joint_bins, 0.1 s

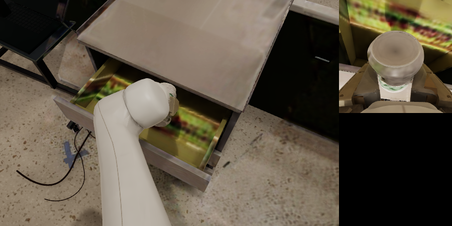R joints 4 6 34 98 -28 44 -146, 589 -43 776, 57 10 -82, -28 96 -8, 56. Camera 279 -222 1330, 45 23 -86, 45 -89 0

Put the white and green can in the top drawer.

128 128 128 130 127 127 129 26
